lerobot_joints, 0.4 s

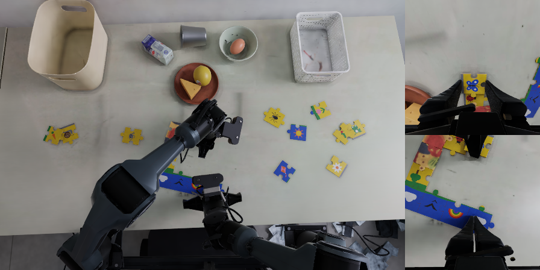R joints 76 107 -46 -40 32 103, 156 -20 16, 39 6 -92, 11 -99 -2, 0. L joints -43 134 -102 -2 64 61, 328 -15 20, 0 0 -100, -97 24 1, 52. Camera 156 7 834, 21 -1 -98, -1 -100 0
{"right_j1.pos": 75.7, "right_j2.pos": 106.5, "right_j3.pos": -46.3, "right_j4.pos": -39.8, "right_j5.pos": 31.9, "right_j6.pos": 103.3, "right_grip.pos": 0, "left_j1.pos": -43.4, "left_j2.pos": 134.5, "left_j3.pos": -102.0, "left_j4.pos": -1.7, "left_j5.pos": 64.2, "left_j6.pos": 61.1, "left_grip.pos": 52}

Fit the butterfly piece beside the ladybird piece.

{"right_j1.pos": 75.6, "right_j2.pos": 107.3, "right_j3.pos": -46.6, "right_j4.pos": -38.6, "right_j5.pos": 32.4, "right_j6.pos": 102.4, "right_grip.pos": 0, "left_j1.pos": -43.9, "left_j2.pos": 134.2, "left_j3.pos": -100.6, "left_j4.pos": -1.7, "left_j5.pos": 62.7, "left_j6.pos": 60.3, "left_grip.pos": 50}
